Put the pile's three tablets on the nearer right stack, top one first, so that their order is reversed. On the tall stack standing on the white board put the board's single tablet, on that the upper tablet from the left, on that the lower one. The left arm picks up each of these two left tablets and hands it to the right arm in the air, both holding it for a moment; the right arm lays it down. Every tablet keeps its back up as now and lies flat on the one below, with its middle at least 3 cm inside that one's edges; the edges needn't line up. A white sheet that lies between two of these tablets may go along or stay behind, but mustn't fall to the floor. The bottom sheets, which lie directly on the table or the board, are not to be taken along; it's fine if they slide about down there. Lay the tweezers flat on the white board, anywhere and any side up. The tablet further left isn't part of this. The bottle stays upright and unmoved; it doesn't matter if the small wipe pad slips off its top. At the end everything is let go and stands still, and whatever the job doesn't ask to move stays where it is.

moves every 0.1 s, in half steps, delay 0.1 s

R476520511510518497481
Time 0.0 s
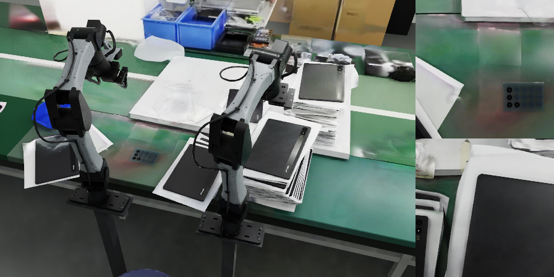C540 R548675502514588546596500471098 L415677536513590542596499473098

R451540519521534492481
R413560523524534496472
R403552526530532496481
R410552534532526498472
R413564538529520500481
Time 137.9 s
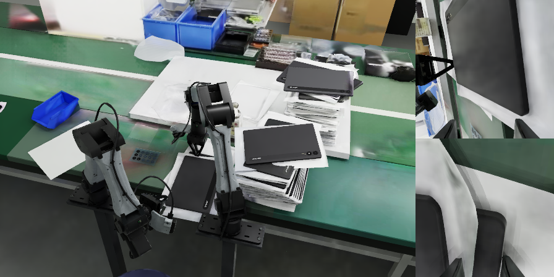C540 R487748521496598479522521595025 L463739456553538576478593470037

R481506430479502497500
R483506430477502498500
R503506456481500493500
R523508484486498485500
R540510510492498479500
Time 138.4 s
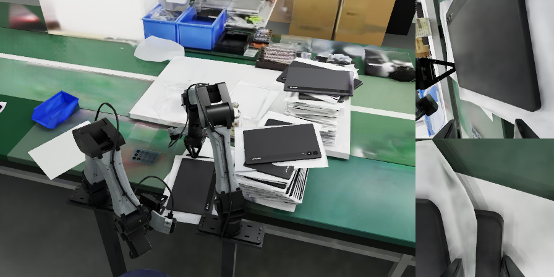C540 R485748519495598482522519596025 L463739456553538576478593470037

R543510513494498479500
R531468515498498484500
R520426511499498490500
R506396521507498496500
R498384532513498501500
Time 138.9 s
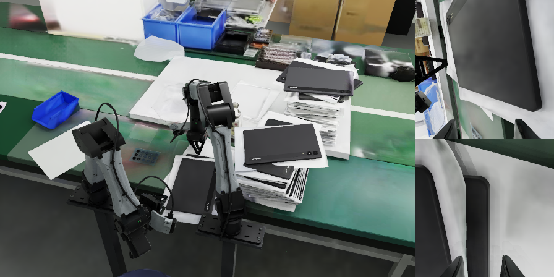C540 R489739522501598483523517596025 L463739456553538576478593470037

R499416521510498499500
R505456509
R507496494495500495500
R505516495492500494500
R502520501495500495500
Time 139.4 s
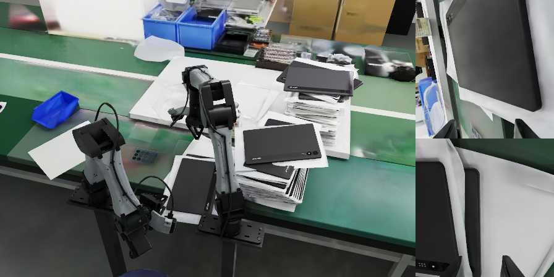C540 R488728525499599487522512597025 L463739456553538576478593470037

R501520504
R501520504
R501520504
R501520504
R501520504
R501520504
R501520504
R501516504
R501510504
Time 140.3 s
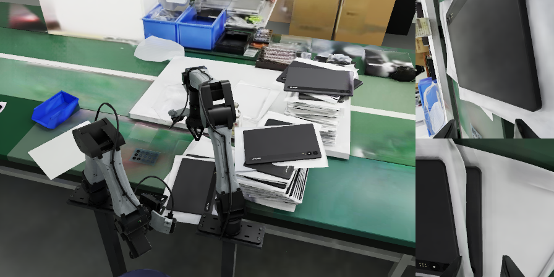C540 R489730524500599485522514596025 L463739456553538576478593470037

R502500506
R500498506
R499498504
R499498504
R499498504
R499498504
R499498504
R499498504
R499498504
R499498504
R547452514514534498500 L499508496509500487500
R597406522524568498500 L500514492519500476500
R634372522535588499511 L498526486526502472500
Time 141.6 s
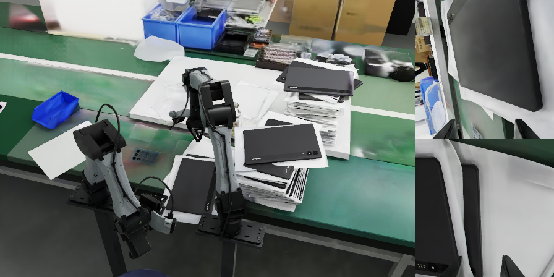C540 R491730525501599485528514595025 L463740456553534578478594473037

R651346514541594499511 L500528477523504469500
R640354489539590500514 L505530474517508473500
R631376471533586499508 L508534475517510477500
R632390473535584501507 L514526490514508482500
R639392486544584501500 L517518502513506486500
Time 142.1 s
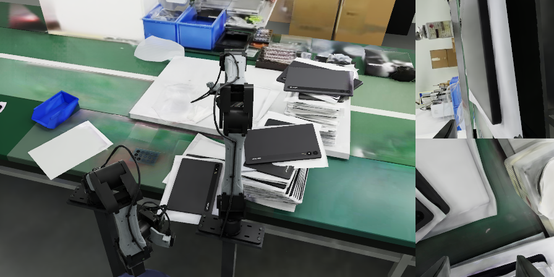C540 R521706528500599510577493563043 L463749454559513580488599493037

R651398482546586500500 L524506519503504489500
R653400482549586497500 L529502530496502493500
R648410467547586498500 L525496541494498493500
R645418455545584496500 L522496542492494494500
R641416439544584494500 L518494520492496494500
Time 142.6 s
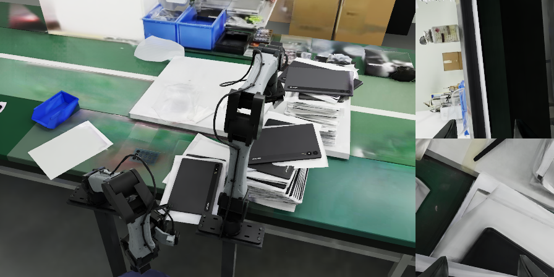C540 R556690519514595529599485502045 L466751462559507580490600499037

R639414430545582492500 L513494503492500494500
R631410415547582490500 L506492492493500496481
R626406406548582487500 L502488491495500497481
R615404395549582483500 L502486491495500497472
R604402387549580481500 L502486491496500499481
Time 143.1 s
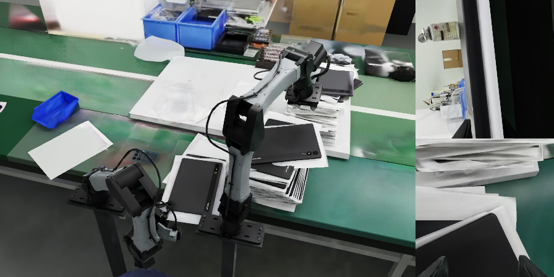C540 R581678501535587535586486451045 L467751463559507580491600498014

R591400376550580476500 L505486495493500496492
R583400370547578475500 L508492498490500494492
R566402360544574472500 L507490504490500492492
R554404355537570469500 L508488508489500490492
R532426404528546474500 L506486513489498490492
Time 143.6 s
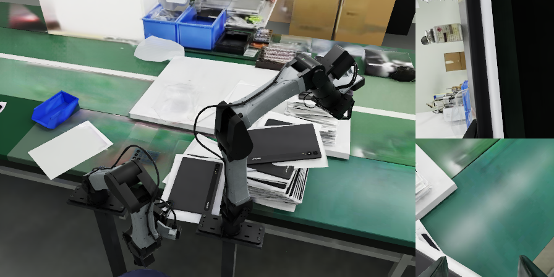C540 R599663472562574528546495411045 L468749464560507579489599500009

R516450459518524481500 L502484516490496492493
R509470502511504487500 L501488510490494494493
R510482514506498490500 L500494506490492494493
R510482514506498490500 L499502502491492496494
R509482512506498490500 L496506501493490498494
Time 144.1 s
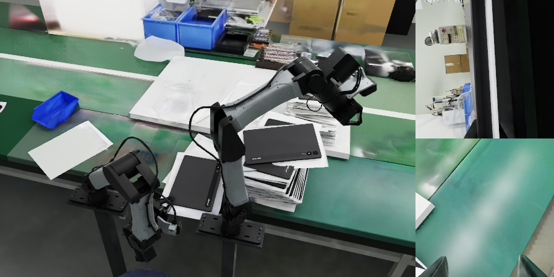C540 R601658462569569522531499405045 L468746466562506578492600499007

R511482511506498490500 L496506501493490498494
R511482510506498490500 L496506501493490498494
R511482510506498490500 L495506503493492498494
R509482510506498490500 L495506503494492500494
R509482510506498490500 L495506503494492500494
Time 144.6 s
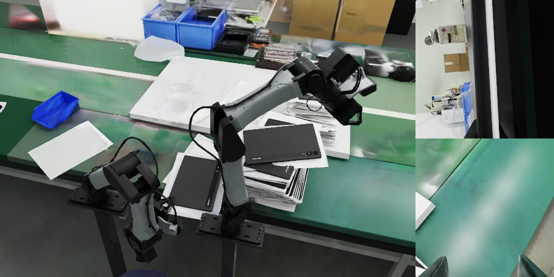C540 R601658463569569522531500405045 L469746465561506579492600498007

R511482510506498490500 L495506503494492500494
R511482510506498490500 L495506503494492500494
R509482510506498490500 L495506503494492500494
R511482510504498491500 L495506503494492500494
R511482510504498491500 L495506503493494498494
R511480510506498490500 L497506503493494498494
R509478510505498488500 L495506503493494498494
R506478509505498488500 L495506503493494498494
R508478508505498488500 L495504503493494498494
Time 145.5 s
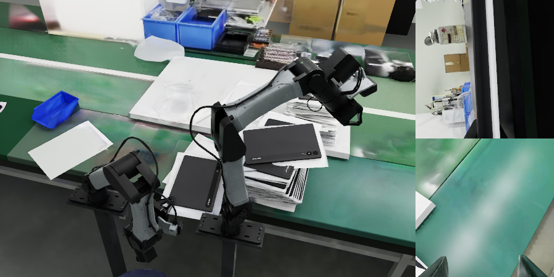C540 R601659463568570522532500405045 L469746465561506579492600499007

R506478509505498488500 L495504503493494498494
R506478509505498488500 L495504503493494498494
R508478508505498488500 L495504503493494498494
R508478508505498488500 L495504503493494498494
R508478508505498488500 L495504503493494498494
R506478509505498488500 L497504503495494497494
R506478509505498488500 L495506503496494499494
R506480509504498491500 L495506503498494501494
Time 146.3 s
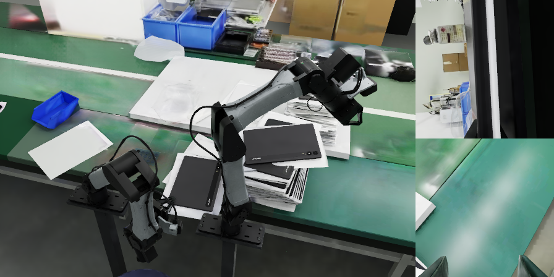C540 R602658463569569523532500405045 L469746465561507579493600497007

R504482507504498491500 L495506503498494501494
R504482507504498491500 L495506503498494501494
R504482507504498491500 L501470512507504504494
R504482507504498491500 L510436520519512507494
R504482507504498491500 L508394523522512511494
R502484506504498493500 L509364518523510515494
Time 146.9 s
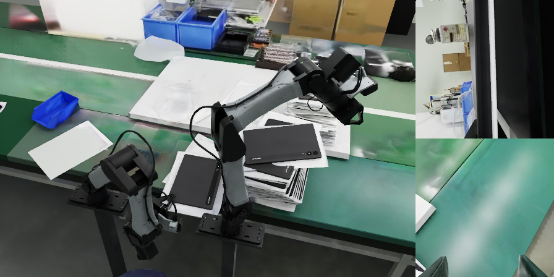C540 R602658463570568523532500405045 L468742467561507579492600497007

R499488504503500495500 L516356500523514515495
R499492502 L530346480526522514495
R498494501 L533360485524522506495
R498494499 L534374495522518498495
R498494499 L534372512520512490495
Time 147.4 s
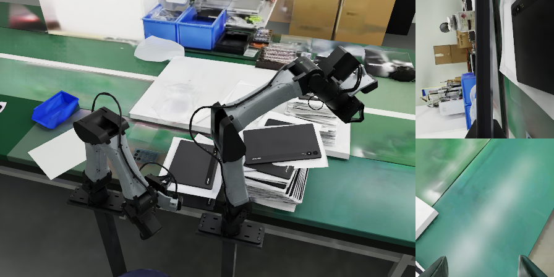C540 R603657464571567524532500405045 L468723470556515581489599490007

R498494499 L537364521518506483495
R498494499 L536354526519504478495
R498494499 L536346526520502474495
R498494499 L531344529523498469495
R499494496 L523340533526492464495
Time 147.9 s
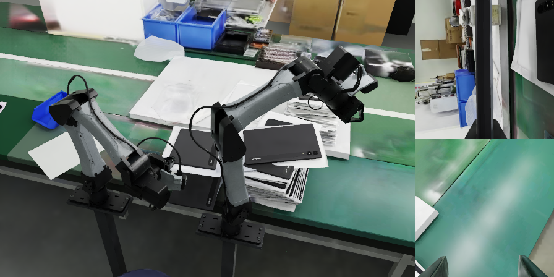C540 R603657464571567524532500405045 L471708476554522581490598480007

R499494496 L525348533526494464495
R499494496 L525356533524498467495
R499494496 L531350529523506461495
R499494496 L538332527516516452495
R499494496 L560310517513528439495
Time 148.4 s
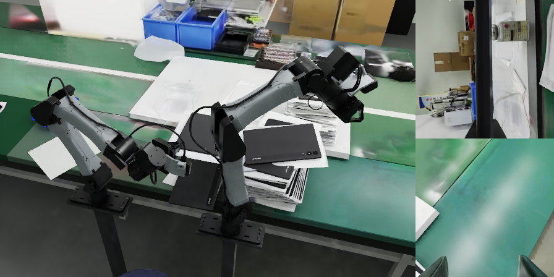C540 R602657464571567524532500405045 L477696479561515577491599488007

R499494496 L581292507508540428495
R499494496 L604286493507550419495
R499496498 L616286477508560415495
L615288465513566416495
L607282459514572413495
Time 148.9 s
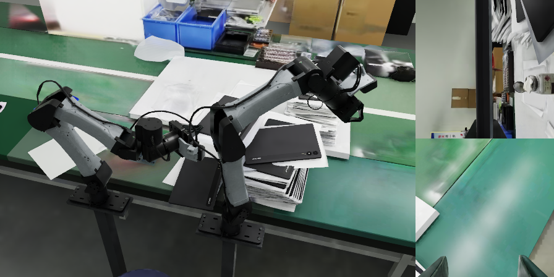C540 R602656464571566524532500405045 L496682482580503559501600494007

L585278463520572412495
L569274465523572409495
L548286471531570413495
L535296474537570415495
L521316484541566421495
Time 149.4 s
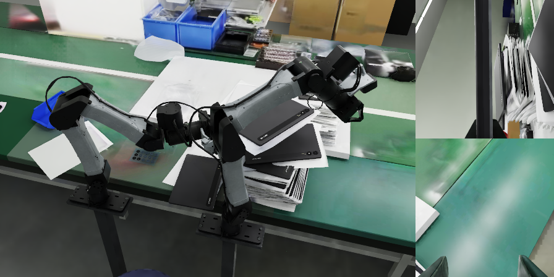C540 R602656464571566524532500405045 L519676481598492520509600497007

L513334488546564425495
L503360497548562433495
L497382503550562439495
L486414518550558447495
L480442532550554456495
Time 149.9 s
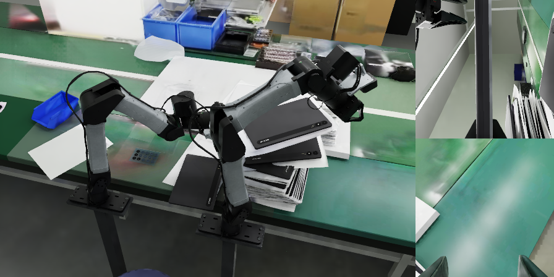C540 R602656464571566525532500405045 L528678488597485480515599502007

L470470551546544463495
L466490567544534470495
L468492558537522469495
L475492546532514471495
L486492518525506470495
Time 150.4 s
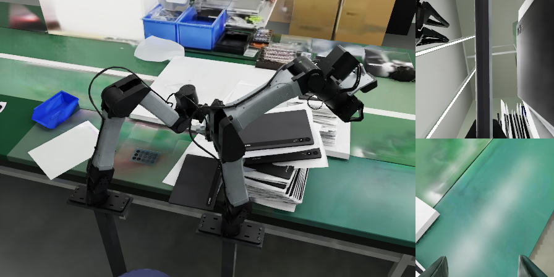C540 R602656464571566525532500405045 L524692503588490454516598509007

L495498503520502474495
L504484499517496473495
L507476504515490471495
L510492508507490481495
L512514507502490491495
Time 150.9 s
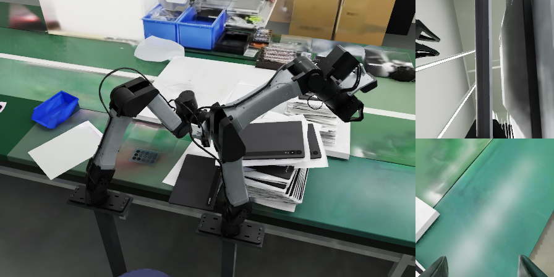C540 R602656464571566525532500405045 L523700503584491447518598512007

L512536505494492502495
L511548503491494506495
L512526505494492502518
L512512507496492499518
L512510507496492501514
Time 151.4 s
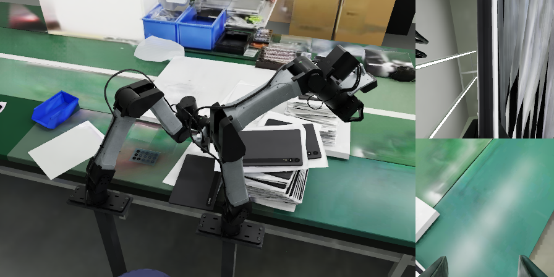C540 R602656464571566525532500405045 L522707503584493446514599509016

L512508507496492499500
L512508507496492499500
L512508507496490499500
L515506508498488499523
L515504510499488496523
L492498525500476494513
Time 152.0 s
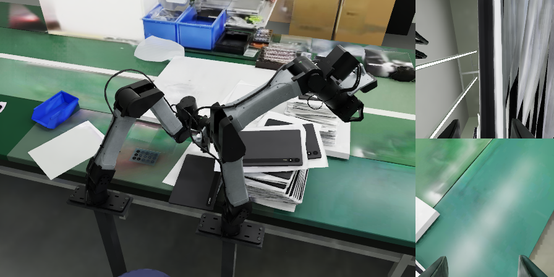C540 R602656464571566525532500405045 L522707503584493446514599509039

L469494539500466494500
L451496548500460494500
L444478554504460491500
L468468542507468488500
L490470525506478490500
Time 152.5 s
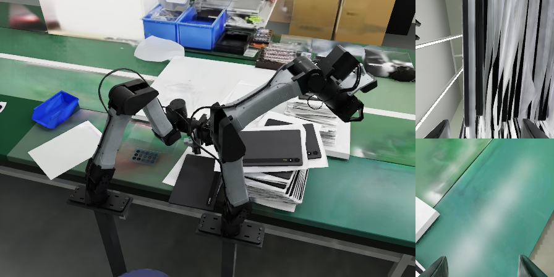C540 R602656464571566525532500405045 L513711508590495457510599508046

L508480514504486493500
L513490511501490496500
L513490511499490496500
L513490511499490496500
L513490511499490496500
L513490509499490496500
L513490509499490496500
L513490509499490496500
